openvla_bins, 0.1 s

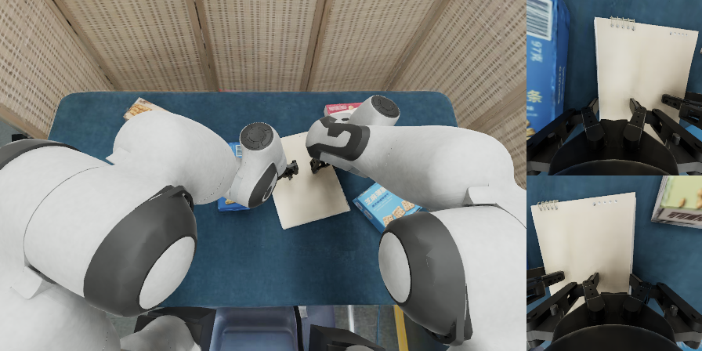R 195 -25 928, -22 39 90, 94 -17 30, 62. L 46 14 906, 18 29 94, 95 -31 -9, 62. Camera 873, 1 -35 -94

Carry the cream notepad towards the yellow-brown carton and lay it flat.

128 127 126 128 128 128 186 128 127 126 128 128 128 187
